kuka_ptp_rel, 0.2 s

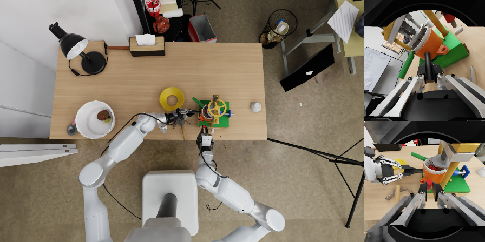R joints -17 31 -23 124 97 -22 66, 566 -237 133, 84 -5 -55, -6 -100 0, 15. L joints -15 -75 68 -53 -32 -24 22, 661 -189 91, 26 -91 -32, -71 4 -70, 16. Camera 474 -110 1127, 13 0 -99, -2 -100 0

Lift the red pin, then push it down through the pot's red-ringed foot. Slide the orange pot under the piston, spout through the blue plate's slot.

R: GRIP(0.0)
L: PTP_REL {A1 0.09, A2 -0.65, A3 -0.01, A4 0.32, A5 0.07, A6 0.29, A7 -0.21}
L: GRIP(0.0)
